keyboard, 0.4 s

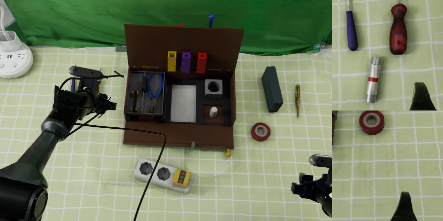R 354 852 213, 3 82 57, 100 1 -6, 47. L -202 925 456, 5 88 47, 99 3 -16, 36. Camera 1027, 0 91 42, 100 0 0

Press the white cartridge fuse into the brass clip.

L> a32 f10 k1 e1 l1
